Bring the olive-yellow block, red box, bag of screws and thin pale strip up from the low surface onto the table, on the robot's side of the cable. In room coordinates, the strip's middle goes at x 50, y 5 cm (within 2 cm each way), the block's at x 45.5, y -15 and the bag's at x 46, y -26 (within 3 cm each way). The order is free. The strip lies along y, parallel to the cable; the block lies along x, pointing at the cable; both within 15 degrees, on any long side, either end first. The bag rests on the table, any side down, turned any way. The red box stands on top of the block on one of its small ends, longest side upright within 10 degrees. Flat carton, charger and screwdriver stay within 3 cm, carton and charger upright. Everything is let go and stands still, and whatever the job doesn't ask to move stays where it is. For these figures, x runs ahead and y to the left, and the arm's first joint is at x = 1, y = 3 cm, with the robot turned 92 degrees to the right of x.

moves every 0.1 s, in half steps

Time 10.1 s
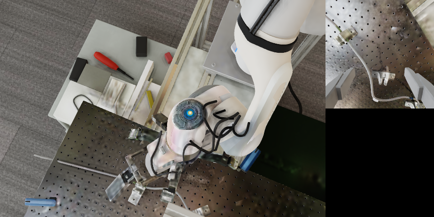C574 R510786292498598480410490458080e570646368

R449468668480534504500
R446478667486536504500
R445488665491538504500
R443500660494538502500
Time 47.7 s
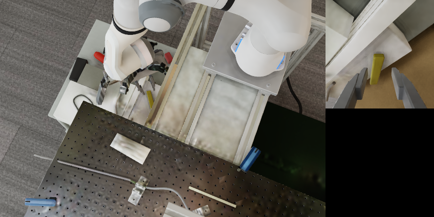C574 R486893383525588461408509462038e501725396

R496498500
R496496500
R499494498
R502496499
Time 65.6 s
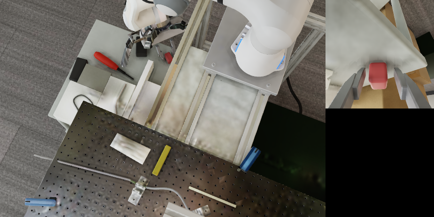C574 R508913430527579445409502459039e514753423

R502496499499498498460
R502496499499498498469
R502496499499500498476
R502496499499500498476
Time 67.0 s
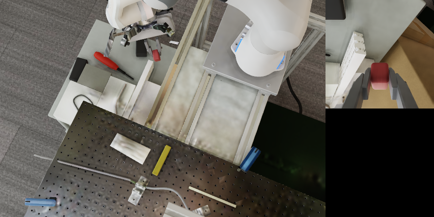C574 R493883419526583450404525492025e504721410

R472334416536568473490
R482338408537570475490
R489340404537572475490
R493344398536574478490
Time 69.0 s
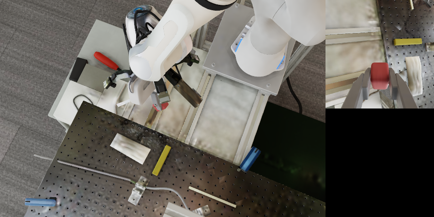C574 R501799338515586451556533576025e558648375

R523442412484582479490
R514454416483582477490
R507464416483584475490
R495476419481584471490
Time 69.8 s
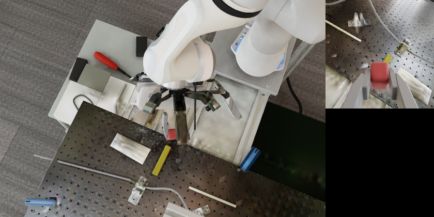C574 R507792312491569428598518504025e564646374

R456548430469572468490
R453568437472562475490
R453582446476552480490
R460590463485536487490
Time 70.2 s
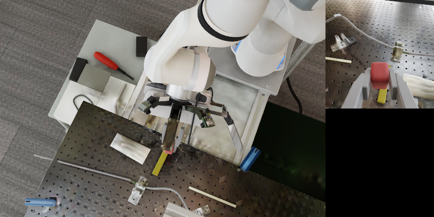C574 R505798303477558422596502474025e557650364

R464590477495524493490
R466578487499514498490
R466564491501510502490e456548439
R467548495501508502490e467538453
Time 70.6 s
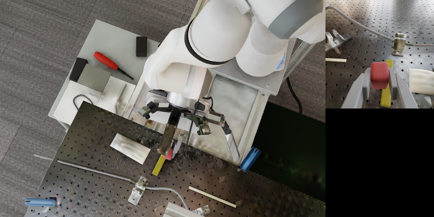C574 R504808302475557422595498469025e549657355

R468538496502508504490
R469526498503508503490
R470516500502508504490
R471510499502506506490
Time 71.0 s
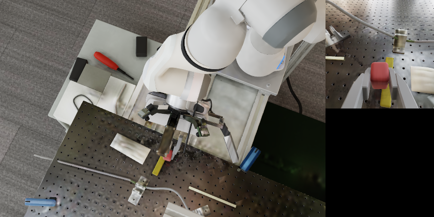C574 R504811301475558422595498468025e547659352

R472508501502506504490
R472508501502506504490
R472510501502508504490
R477510501502506504490
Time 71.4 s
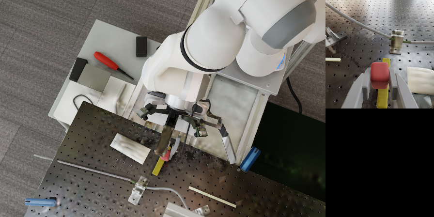C574 R502811301473557422594499467025e547660351

R485510500
R494508501
R497504499
hold
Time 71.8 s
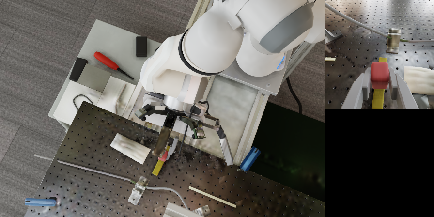C574 R500812301472558423594500466025e546661350

hold
R502496499
R503496501
R503496501
R503496501
R503496501
R503496501
R503496501
R503500501
R503504501
R503510501
R503514501
R505522502
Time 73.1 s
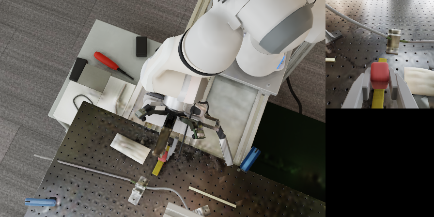C574 R500813301472557423594500466025e545661350

R505528502
R503526503
R503522501
R500516500
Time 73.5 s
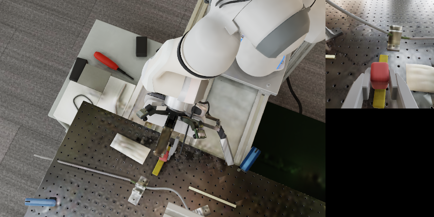C574 R501815302472557423594500466025e544662348

R497512497
R497508497
R497508497
R497508497
R499508498
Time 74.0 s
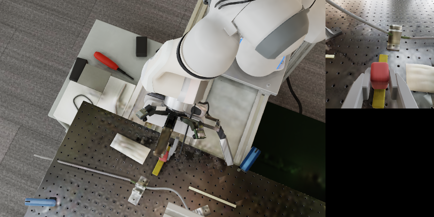C574 R501815301472557423594500466025e544663348

R499508498
R501504497
hold
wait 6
R501502502502500499531
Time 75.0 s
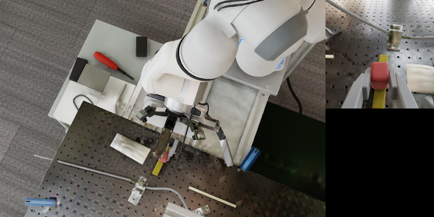C574 R500816301472557423594500466027e544663347

R501502502502500499531
R499502503502500499525
R497498503500500500507
R494496502
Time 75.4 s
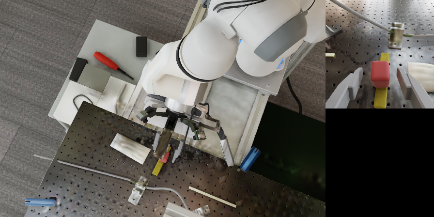C574 R501817301472558423594500466055e543664347

R494496502
R496496502
R505482515
R513466529
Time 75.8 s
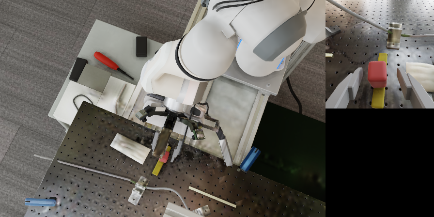C574 R500817302472558424594500465055e544663348

R523430547
R534394559
R536372552
R537364536
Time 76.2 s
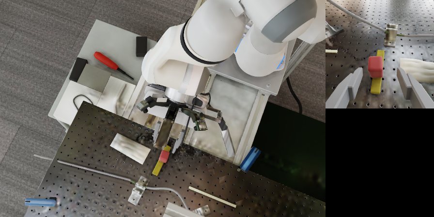C574 R502809308472560425594501466055e549657356

R537378519493500499500
R535400506493500499500
R530432504495500498500
R529458501494498496500
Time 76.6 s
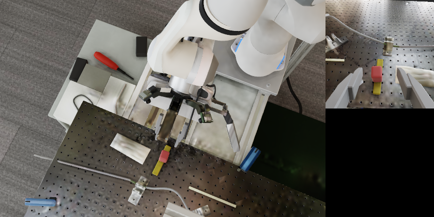C574 R503796310469558425593503464055e559649368

R528478499496496495500
R525488498496496495500
R523490497498496494500
R521488498496496495500
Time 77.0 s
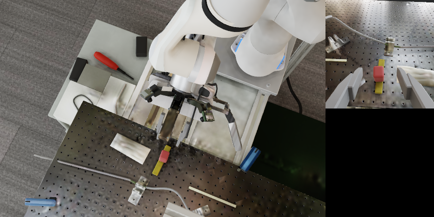C574 R504795310471559424594501465055e560648369

R518488496
R512486497
R506488499
R500490500
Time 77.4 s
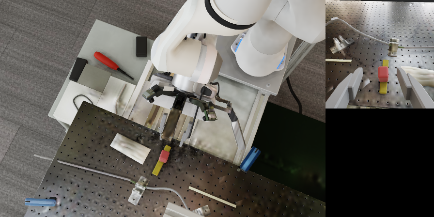C574 R507794310472558423594500466055e562647370

R498494501
hold
hold
R499504498
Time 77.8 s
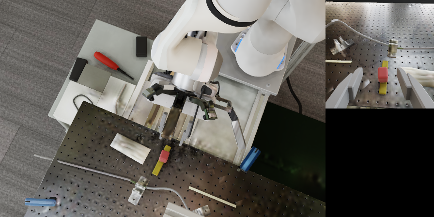C574 R506793310472557423594500466055e562647371

R499504498
R499504498
R500504500
R500506500
R500506500
R500506500
R498506501
R498506501
R498506501
R498506501
R498504501
hold
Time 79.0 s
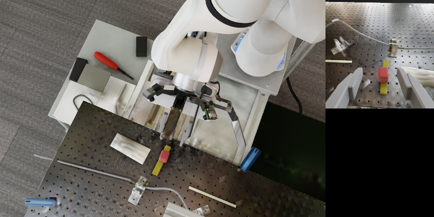C574 R507794310472557423594499466055e562647371

hold
R496500500
R495500498
R495500498
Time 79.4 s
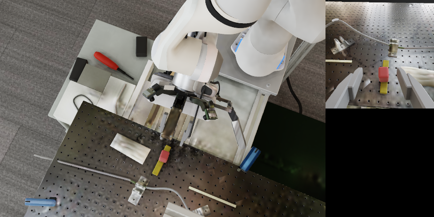C574 R507794310472557423594499466055e562647371

done
